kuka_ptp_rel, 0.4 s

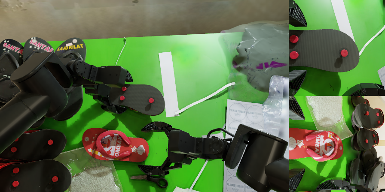R joints -2 -49 51 -122 -14 21 23, 239 25 53, 15 82 -56, 98 -18 0, 96. L joints -41 38 -63 -88 -2 13 -60, 416 54 31, -7 -55 -83, -96 28 -10, 87. Camera 145 21 848, 31 -3 -95, -9 -100 0

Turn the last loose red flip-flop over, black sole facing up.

R: PTP_REL {A1 -0.83, A2 2.74, A3 1.66, A4 4.32, A5 1.68, A6 -1.79, A7 0.20}
R: GRIP(94.8)
L: PTP_REL {A1 -1.49, A2 3.92, A3 2.11, A4 -7.72, A5 2.11, A6 4.68, A7 -3.16}
L: GRIP(95.4)
